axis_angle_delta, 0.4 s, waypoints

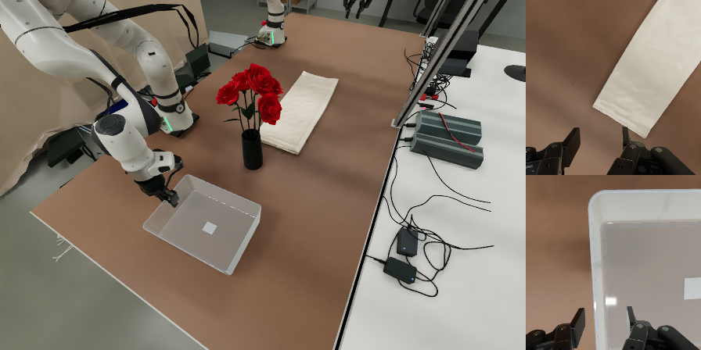R 322 -929 83, 9 0 -100, 99 5 9, 50. L 588 178 372, -6 -4 -100, -80 -59 8, 50. Camera 821 -1088 779, -30 50 -81, 87 49 -2

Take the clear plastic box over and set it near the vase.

right position: -2.2 -0.1 9.0; rotation: 0.40 0.39 -0.83 2.1; gripper: 5.0
left position: 0.0 0.0 0.0; rotation: -0.22 -0.66 -0.72 0.2; gripper: 5.0
